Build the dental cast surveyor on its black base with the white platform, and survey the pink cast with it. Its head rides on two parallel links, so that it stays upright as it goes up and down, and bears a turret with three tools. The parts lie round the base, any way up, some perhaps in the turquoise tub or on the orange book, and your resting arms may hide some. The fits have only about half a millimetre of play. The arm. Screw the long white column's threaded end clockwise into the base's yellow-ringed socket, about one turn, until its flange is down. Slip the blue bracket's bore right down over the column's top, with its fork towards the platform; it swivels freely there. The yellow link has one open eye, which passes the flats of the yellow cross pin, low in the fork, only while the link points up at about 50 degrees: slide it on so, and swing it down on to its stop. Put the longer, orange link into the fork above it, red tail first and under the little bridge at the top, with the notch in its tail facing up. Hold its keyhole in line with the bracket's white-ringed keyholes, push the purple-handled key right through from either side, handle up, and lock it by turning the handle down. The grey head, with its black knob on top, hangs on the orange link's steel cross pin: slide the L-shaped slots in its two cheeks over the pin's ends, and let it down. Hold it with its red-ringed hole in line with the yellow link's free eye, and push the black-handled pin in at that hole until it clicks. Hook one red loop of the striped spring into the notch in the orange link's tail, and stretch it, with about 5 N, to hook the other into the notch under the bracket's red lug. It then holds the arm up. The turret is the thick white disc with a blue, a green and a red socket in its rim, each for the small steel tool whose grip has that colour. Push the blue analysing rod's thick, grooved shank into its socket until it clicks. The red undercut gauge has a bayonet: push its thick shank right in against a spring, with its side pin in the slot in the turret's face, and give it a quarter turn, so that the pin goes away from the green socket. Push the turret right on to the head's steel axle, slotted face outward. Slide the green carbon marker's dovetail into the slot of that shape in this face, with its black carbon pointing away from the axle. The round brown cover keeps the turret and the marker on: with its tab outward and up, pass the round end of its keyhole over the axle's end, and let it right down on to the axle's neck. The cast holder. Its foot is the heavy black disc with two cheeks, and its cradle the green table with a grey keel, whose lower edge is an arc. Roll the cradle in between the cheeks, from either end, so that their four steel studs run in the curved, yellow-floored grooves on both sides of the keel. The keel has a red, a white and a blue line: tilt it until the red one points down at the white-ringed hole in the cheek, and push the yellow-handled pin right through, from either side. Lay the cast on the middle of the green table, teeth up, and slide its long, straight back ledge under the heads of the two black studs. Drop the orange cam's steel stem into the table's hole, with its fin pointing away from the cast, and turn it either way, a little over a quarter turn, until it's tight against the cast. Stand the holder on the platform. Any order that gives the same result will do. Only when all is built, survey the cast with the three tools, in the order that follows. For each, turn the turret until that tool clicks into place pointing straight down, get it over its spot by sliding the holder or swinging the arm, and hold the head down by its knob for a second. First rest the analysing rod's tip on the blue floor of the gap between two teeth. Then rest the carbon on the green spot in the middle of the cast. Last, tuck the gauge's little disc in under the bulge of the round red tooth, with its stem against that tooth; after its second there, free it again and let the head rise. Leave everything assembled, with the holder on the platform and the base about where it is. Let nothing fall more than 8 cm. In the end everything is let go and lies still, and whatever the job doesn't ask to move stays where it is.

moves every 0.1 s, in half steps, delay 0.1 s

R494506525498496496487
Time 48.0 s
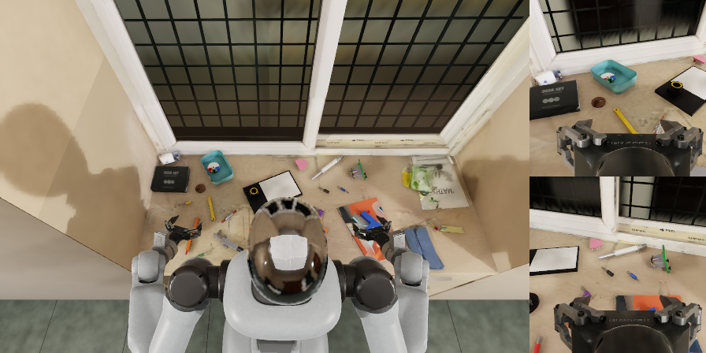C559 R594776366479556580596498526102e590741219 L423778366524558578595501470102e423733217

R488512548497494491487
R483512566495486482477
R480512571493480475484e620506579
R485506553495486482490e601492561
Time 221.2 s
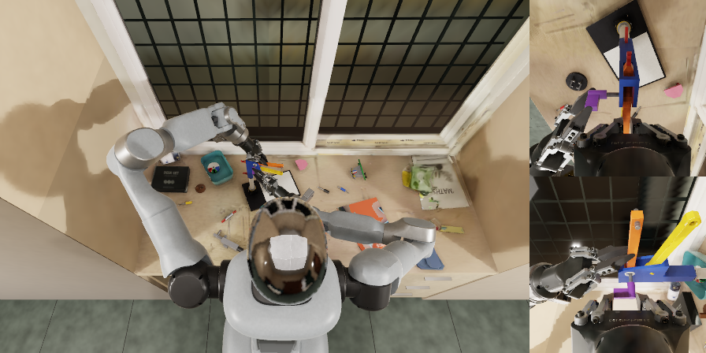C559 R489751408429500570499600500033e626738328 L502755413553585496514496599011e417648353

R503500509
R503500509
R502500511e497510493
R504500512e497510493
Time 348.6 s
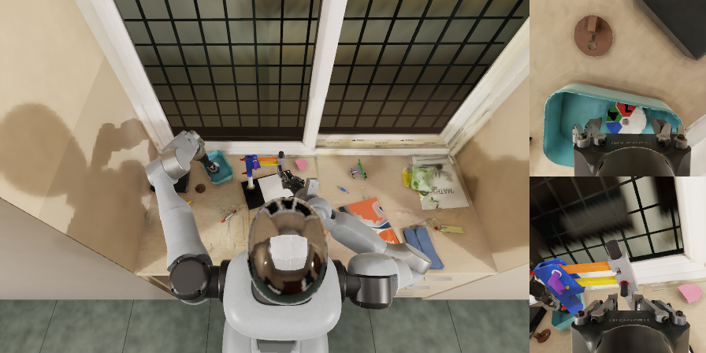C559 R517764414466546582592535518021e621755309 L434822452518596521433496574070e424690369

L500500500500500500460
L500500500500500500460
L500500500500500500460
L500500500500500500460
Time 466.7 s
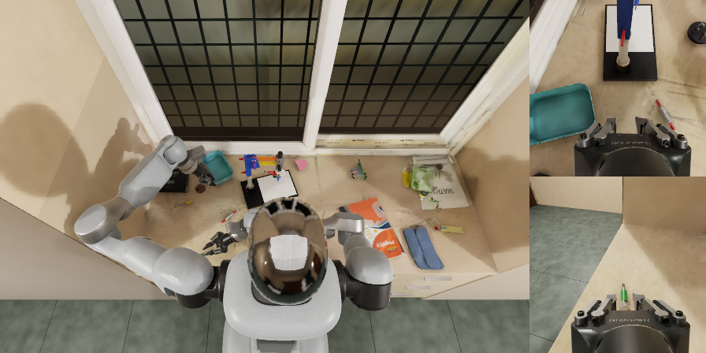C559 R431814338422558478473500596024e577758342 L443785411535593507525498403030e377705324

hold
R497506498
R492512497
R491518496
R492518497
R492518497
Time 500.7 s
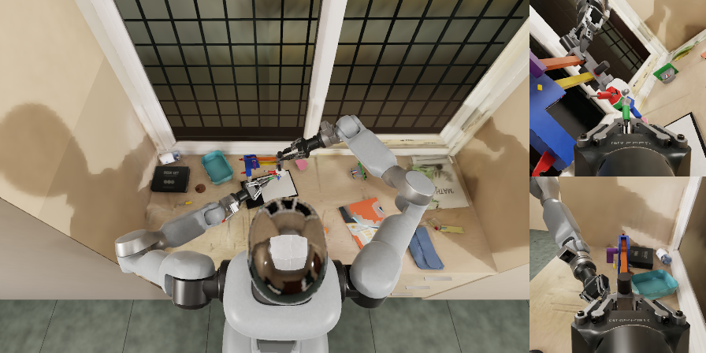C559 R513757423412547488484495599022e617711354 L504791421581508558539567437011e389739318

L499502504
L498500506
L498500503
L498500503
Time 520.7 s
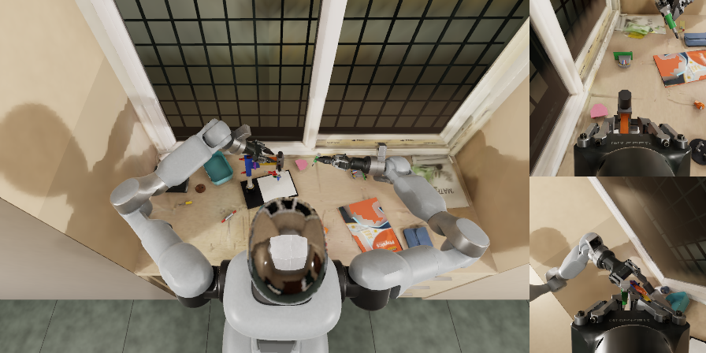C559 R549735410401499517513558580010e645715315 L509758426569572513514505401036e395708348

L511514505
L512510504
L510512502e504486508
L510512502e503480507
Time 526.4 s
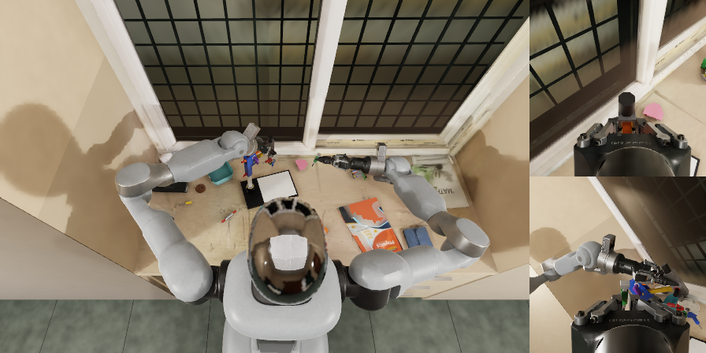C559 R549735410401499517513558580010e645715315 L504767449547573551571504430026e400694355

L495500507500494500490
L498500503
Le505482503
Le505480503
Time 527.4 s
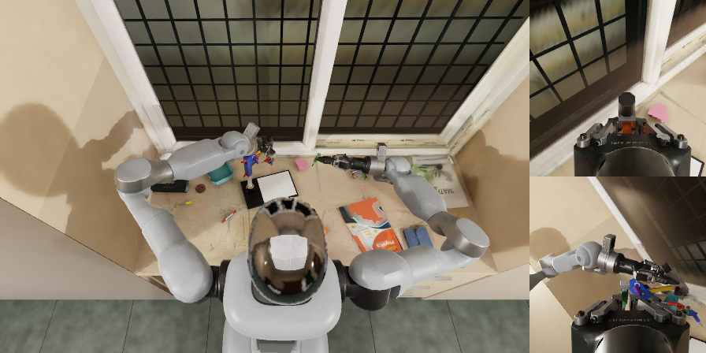C559 R548735410402499517514558580010e644715315 L503767450545573552573504432026e401689356

R457558509492504501491
R457562509491508503491
R462558505491506503491
R460560501489508502491
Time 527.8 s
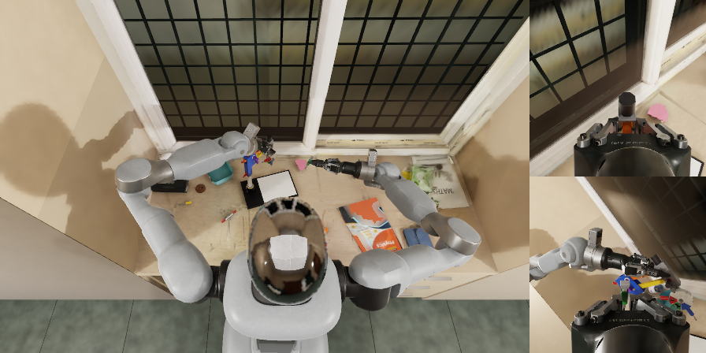C559 R542746413402499522516562577010e642720317 L503767450545573552573504432026e401689356

R461562507486510502491
R458566500483510503491e482546495
R470540501491506503491e486536495
R471540499489508505491
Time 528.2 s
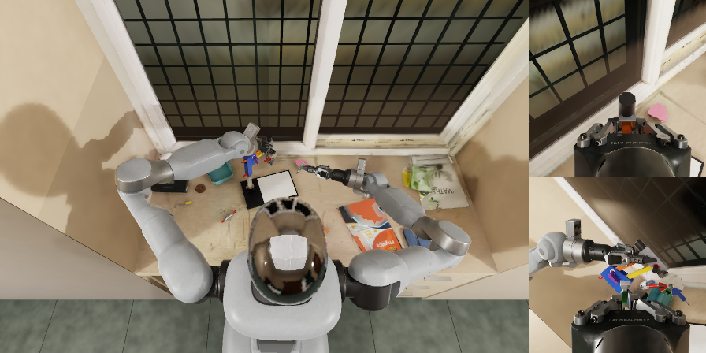C559 R536757415404500528521568570010e640725317 L503767450545573552573504432026e401689356

R465550508485512504491
R456566501481512503491
R470538498489508502491
R470538501489508502491
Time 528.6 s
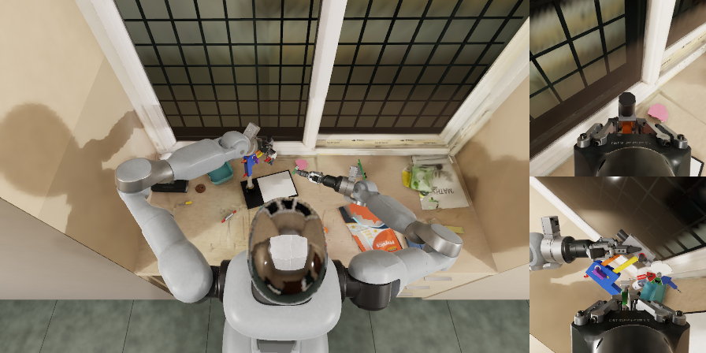C559 R530768416407501536525576560010e637732317 L503767450545573552573504432026e402689356

R462548510485514504491
R451562507481514506491e469552495
R466538500488506504491e477536494
R468532512488508504491
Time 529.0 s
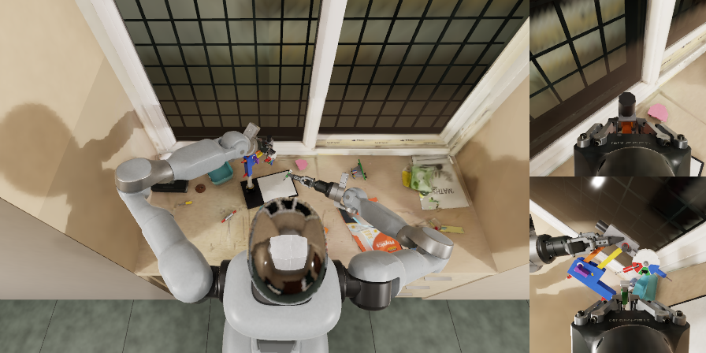C559 R523777418410503543527582550010e633738317 L503767450545573552573504432026e402689356

R460538526486514502491
R443550522482514505491
R463530511491506503491
R467518519494504501491
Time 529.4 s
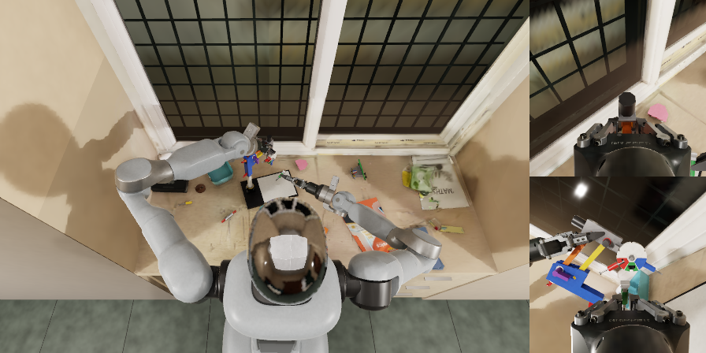C559 R516785422414506550529587540010e627744318 L503767450545573552573504432026e402689356

R465512532494504501491
R454506531496504502491
R466508528e466526513
R479506517497502500491e478520504
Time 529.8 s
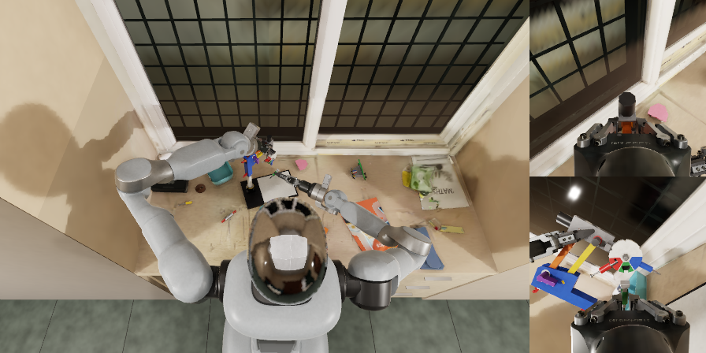C559 R509787427415508552530588536010e622748321 L503767450545573552573504432026e402689356

R484502516
R485500514
R482498515
R486498512
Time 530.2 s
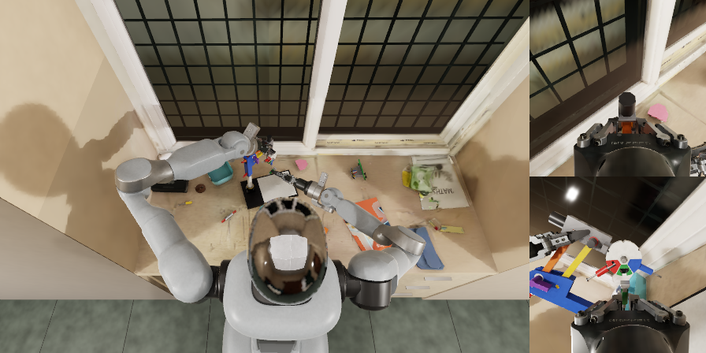C559 R507788430415508553530589535010e619750323 L503767450545573552573504432026e402689356

R488498511
R488498511
R486500510
R486500510
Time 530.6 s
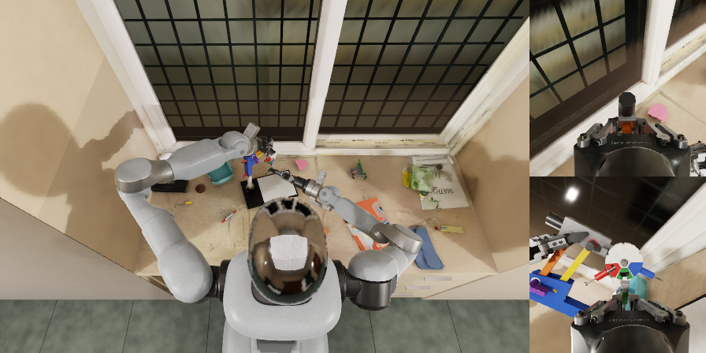C559 R505788433415508553530589535010e617751324 L503767450545573552573504432026e402689356

R491500506
R494500501
hold
hold
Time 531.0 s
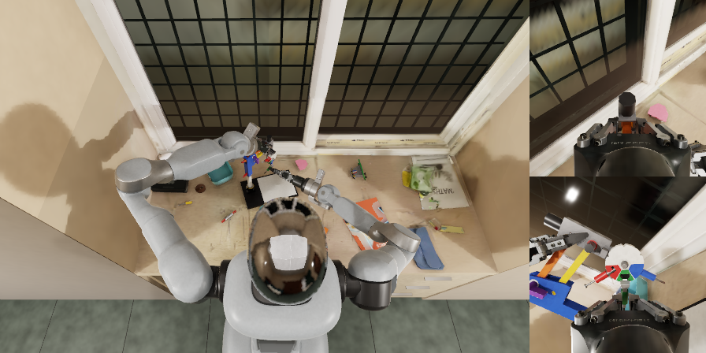C559 R504788434415508553530589535010e616751326 L503767450545573552573504432026e402689356

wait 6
R498500503503500500491
R497500508504498498491
R498498513505498496491
R501496516505498496491
R499498509
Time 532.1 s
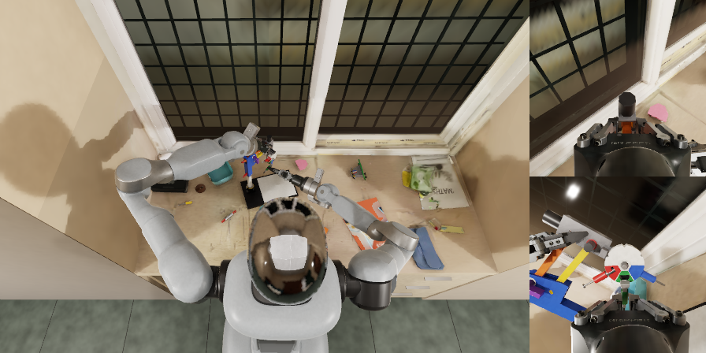C559 R503788435415508552531587537010e615751327 L503767450545573552573504432026e402689356

hold
hold
hold
hold
R504498501
R506498499
R504498501
R504498501
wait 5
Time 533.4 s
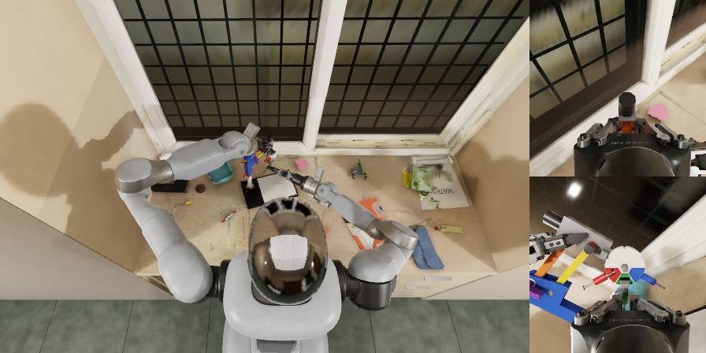C559 R503788435415508552532587538010e614751328 L503767450545573552573504432026e402689356

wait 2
R502498501498490496491
R502498501495482494491
R508498510496490495491
R505504506
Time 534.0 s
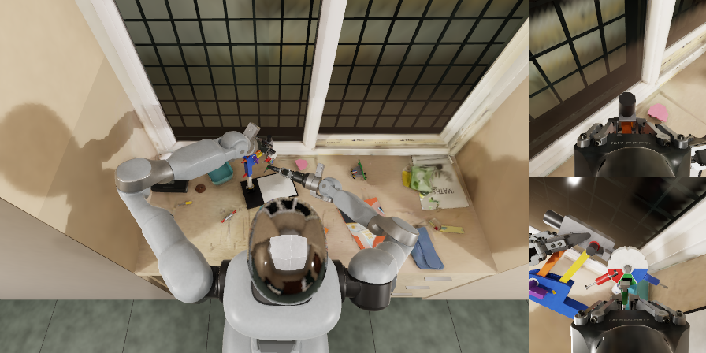C559 R503787436411511545531587539010e615749330 L503767450545573552573504432026e402689356

R500508497
R501506498
R501506498
R500504500
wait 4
R497502500
R496502502
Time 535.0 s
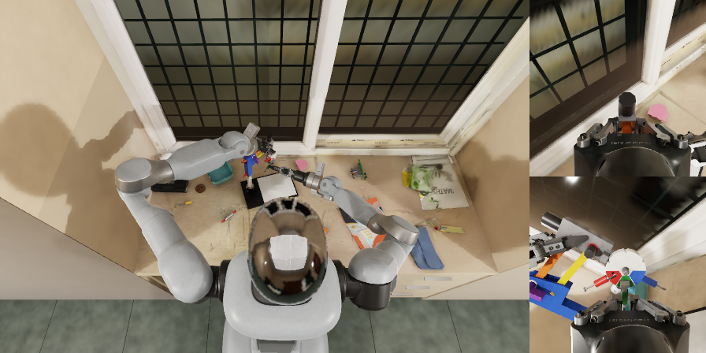C559 R503787436411512545531587538010e615748331 L503767450545573552573504432026e402689356

R495500504
R493500503
R492498504
R492498504
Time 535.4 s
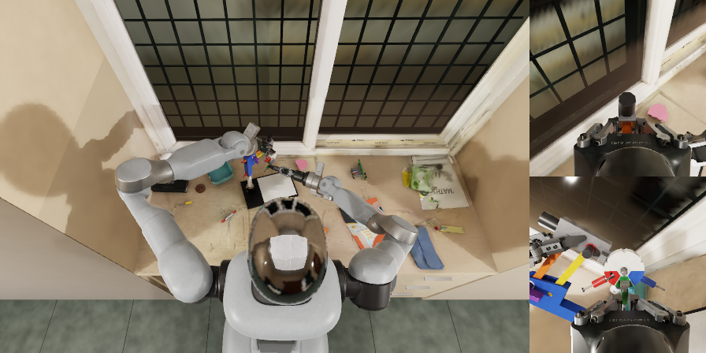C559 R503788436411512545531587538010e614748331 L503767450545573552573504432026e402689356

R492498504
R493498503
R496498502
R496498502
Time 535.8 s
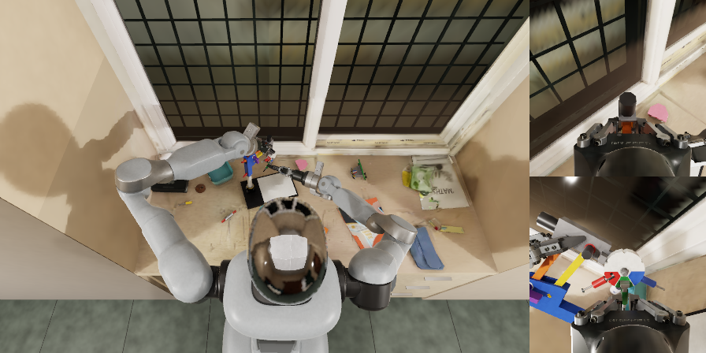C559 R502788437411512545531587538010e613749332 L503767450545573552573504432026e402689356

R496498502
R496496499
R496496499
R496498499
R497498500
R497496500
R496496499
R496496499
R496496499
R496496499
R496496499
R500496497
R505498493
R509500491
R514502490
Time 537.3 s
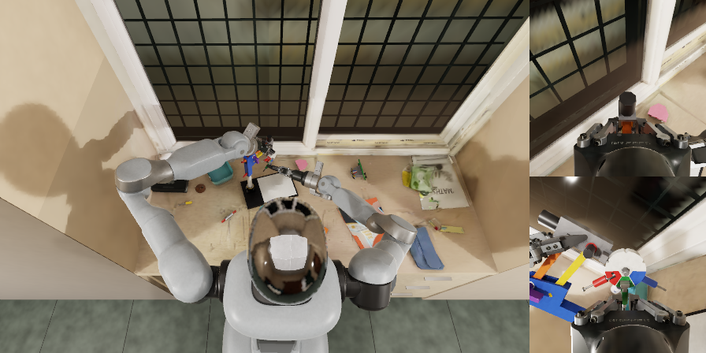C559 R502787437411512544531587538010e613749332 L503767450545573552573504432026e402689356

R507500493
R502498497
R500498500
R502500504
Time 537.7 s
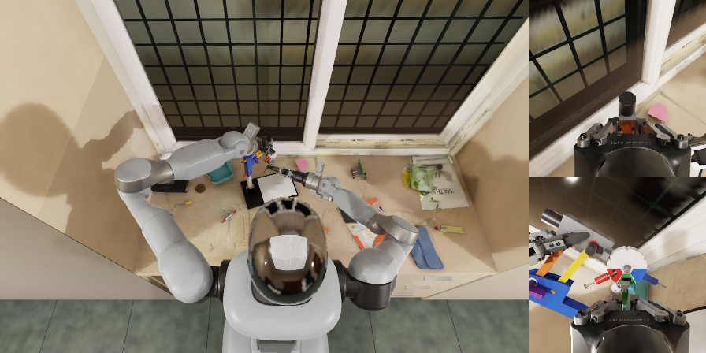C559 R502787435411512544531587538010e614748331 L503767450545573552573504432026e402689356

R501500506
R498500506
R497500508
R498500506
R498502506
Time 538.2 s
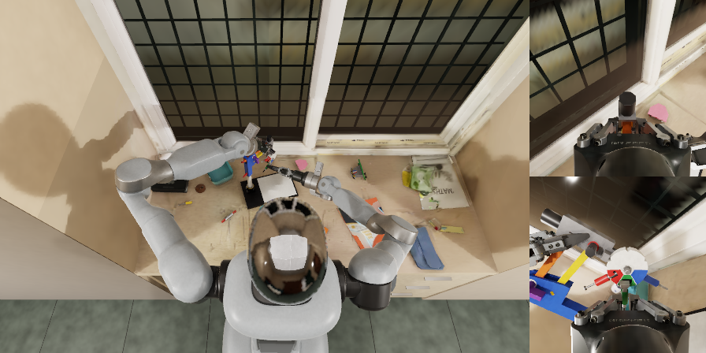C559 R501787436411512544531587538010e614749332 L503767450545573552573504432026e402689356

R498502506
R499500504
hold
hold
